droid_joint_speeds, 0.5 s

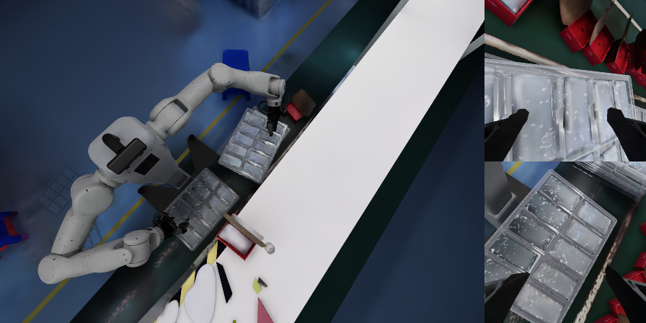R joints -58 -20 59 -136 7 21 83, 255 -112 282, -1 43 -90, 83 50 23, 82. L joints 116 -7 -88 -49 -75 43 -69, 309 574 176, 46 -50 -73, 13 -78 61, 82. Camera 468 90 1224, -17 21 -96, 77 64 0

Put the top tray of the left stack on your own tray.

[0.00, 0.00, 0.00, 0.00, 0.00, 0.00, 0.00, 0.00, 0.31, 0.62, 0.58, -0.25, -0.67, -0.22, 0.50, 0.00]
